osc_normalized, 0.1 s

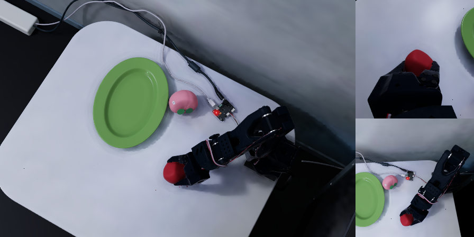R 145 151 27, 42 45 -79, 74 -67 1, 43. Camera -6 416 1382, 15 -27 -95, -88 -48 0

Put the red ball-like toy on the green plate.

[0.013, -0.007, 0.056, 0.008, -0.007, -0.018, 1.00]
